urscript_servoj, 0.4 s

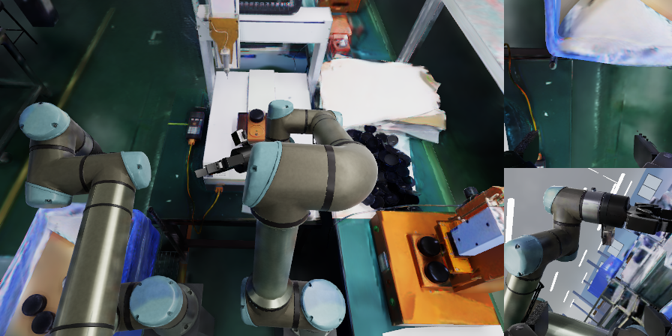R joints 87 -69 102 -7 -39 38, 303 115 335, -51 81 27, 33 48 -81, 88. L joints 98 -118 122 -112 -85 10, 346 414 294, 30 14 -94, -1 99 14, 88. Camera -107 -27 993, 54 0 -84, 2 -100 1
servoj([1.5215, -1.2085, 1.7791, -0.1241, -0.6789, 0.6590]) # right
rq_move(0) # right
servoj([1.7049, -2.0613, 2.1257, -1.9633, -1.4828, 0.1682]) # left
rq_move(0) # left

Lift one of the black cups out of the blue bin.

servoj([2.1426, -1.9122, 2.3071, -2.1268, -1.5299, 0.5918]) # left
